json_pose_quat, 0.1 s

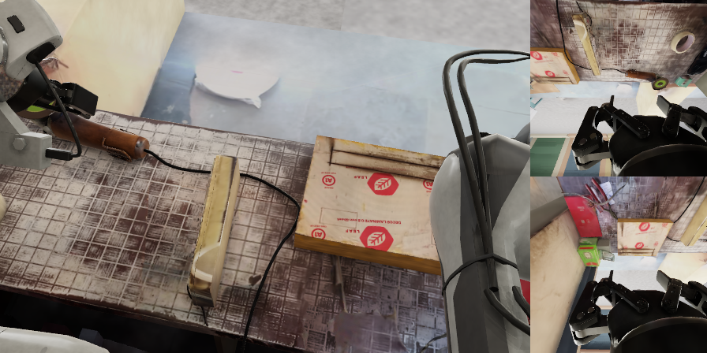R 351 -296 419, 51 0 -86, 1 100 1, 87. L 348 308 400, 47 2 -88, -1 100 2, 88. Camera -96 -72 953, 57 11 -82, 19 -98 0
{"right": {"position": [0.351, -0.296, 0.419], "rotation": [0.265, 0.008, 0.964, 0.003], "gripper": 0.087}, "left": {"position": [0.348, 0.308, 0.400], "rotation": [0.244, -0.004, 0.970, 0.009], "gripper": 0.088}}

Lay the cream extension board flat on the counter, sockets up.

{"left": {"position": [0.353, 0.292, 0.379], "rotation": [0.222, -0.008, 0.975, 0.009]}}
